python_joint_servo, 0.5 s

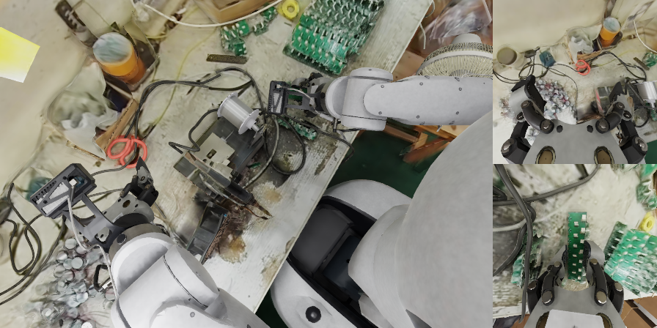R joints -92 -67 58 -107 -101 6 64, 342 -175 17, 53 -8 -84, 50 -78 39, 29. L joints 90 -85 -93 -127 78 -7 -64, 452 244 248, 79 -12 -60, -14 -99 1, 121. Camera 232 165 812, 13 -16 -98, -78 -63 0
right.servo_j([-1.609, -1.174, 1.004, -1.875, -1.770, 0.101, 1.121])
right.gripper.move(0.029)
left.servo_j([1.565, -1.482, -1.632, -2.210, 1.362, -0.118, -1.124])
left.gripper.move(0.121)

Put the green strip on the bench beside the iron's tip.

right.servo_j([-1.667, -1.118, 1.172, -2.080, -1.476, -0.001, 1.245])
right.gripper.move(0.026)
